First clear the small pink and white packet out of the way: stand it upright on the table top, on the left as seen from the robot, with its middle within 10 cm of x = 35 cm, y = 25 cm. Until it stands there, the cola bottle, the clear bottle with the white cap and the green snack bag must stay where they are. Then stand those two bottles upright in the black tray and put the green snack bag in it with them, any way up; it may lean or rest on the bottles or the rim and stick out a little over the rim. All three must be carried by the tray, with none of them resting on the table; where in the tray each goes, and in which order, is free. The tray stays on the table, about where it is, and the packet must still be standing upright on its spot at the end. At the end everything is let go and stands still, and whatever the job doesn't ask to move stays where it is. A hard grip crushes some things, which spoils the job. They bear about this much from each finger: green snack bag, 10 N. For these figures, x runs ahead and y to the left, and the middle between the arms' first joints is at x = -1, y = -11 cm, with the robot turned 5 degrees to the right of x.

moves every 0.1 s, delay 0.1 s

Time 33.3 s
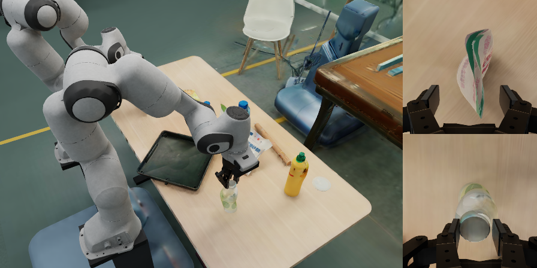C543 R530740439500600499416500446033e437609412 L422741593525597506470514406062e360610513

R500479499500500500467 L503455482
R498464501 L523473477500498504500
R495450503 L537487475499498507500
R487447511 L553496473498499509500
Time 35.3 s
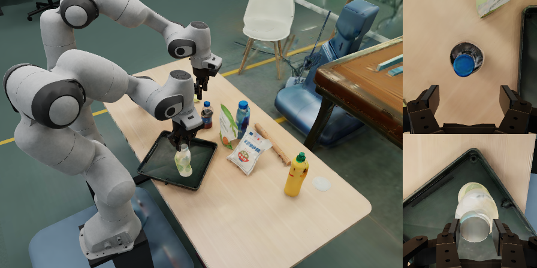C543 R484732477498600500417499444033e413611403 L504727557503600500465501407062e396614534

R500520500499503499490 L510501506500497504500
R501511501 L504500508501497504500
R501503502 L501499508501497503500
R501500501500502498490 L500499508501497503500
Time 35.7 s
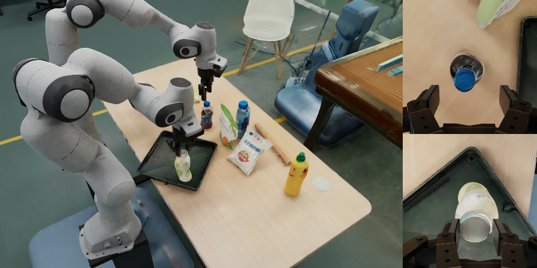C543 R484738476498600500417498444033e417610407 L508728556502600499465499406062e399616538

L499499508501497503500
L499499508501497503500
L499499508501497503500
L499499508501497503500
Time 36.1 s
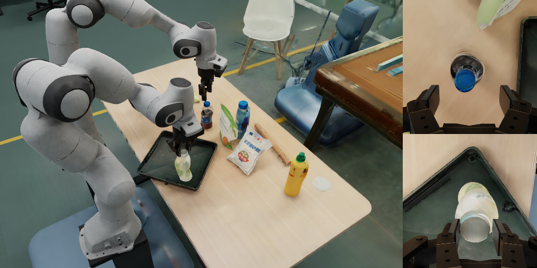C543 R484738477498600500417499444033e417610407 L508728556502600499465499406062e399616538

L500500507501498502500
L500500506
L500501504
R501500498 L499501503
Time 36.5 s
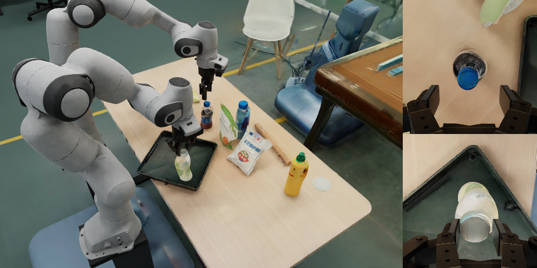C543 R484739477499600500416499445033e416610407 L508727557500600499467500406062e400616538

R501500498 L499501503
R501500497 L498500503
R501500497 L498500503
R501500497 L498500503
R501500498 L498500503
R501500498 L498500503
R501500498 L499500503
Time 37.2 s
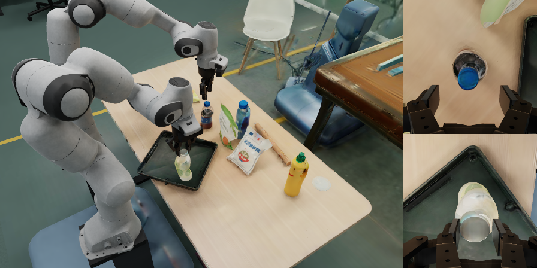C543 R484739477499600500416499446033e416610407 L508728558500600499467499406062e400616539

R501500498 L499500502
R501500498
R501500498
R501500498
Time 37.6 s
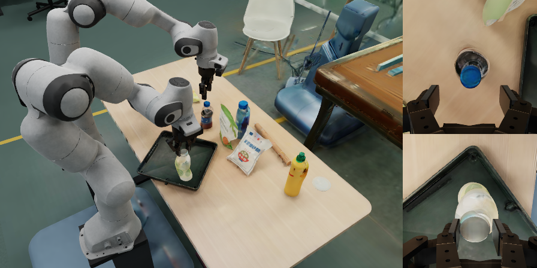C543 R484739477500600500416500446033e416610407 L508728558500600500467500405062e400616539

hold
hold
hold
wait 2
R499499499499500500533 L500508500
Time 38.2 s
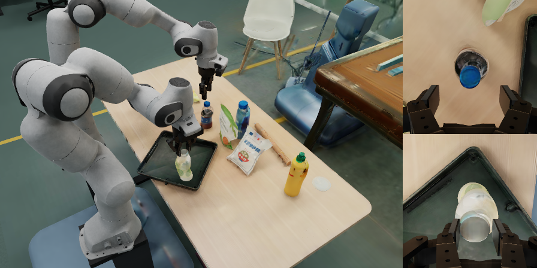C543 R485739477500600500416500446033e416610407 L508728558500600500467500406062e400617539

R499499499499500500533 L500516500
R500499499499500500533 L500525500
R500498499500500500524 L501531499
R499487500500499500514 L502532499
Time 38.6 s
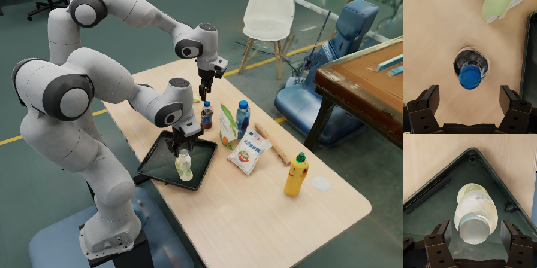C543 R485739477500600500416500446056e416610407 L507731558499600500467499406062e401617540

R499476501500499500505 L501530499
R501460497 L501524500
R503446494 L501519500
R512444484 L502512500
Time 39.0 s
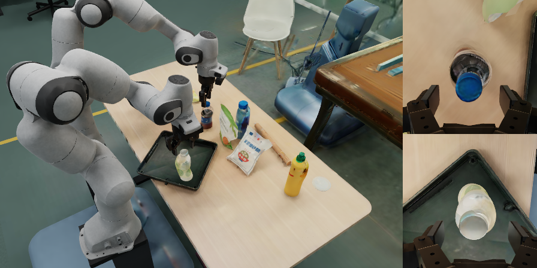C543 R485734476500600500415500447066e412611404 L507739558498600499467498406062e404620544

R519447474 L502507500
R529461459 L502504500
R535472448 L501502500
R540481440 L501502500
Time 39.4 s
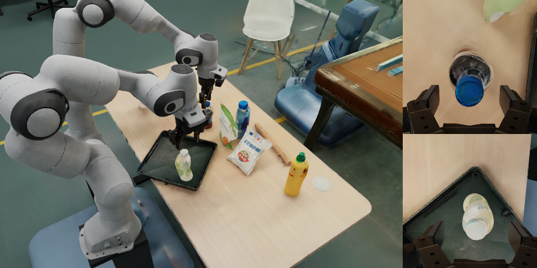C543 R491721468502600500415502447066e404614398 L507741558498600498467498406062e405620545

R542484437499499502500 L500502500
R542486439499498503500
R541486442499498503500
R536487451499498503500
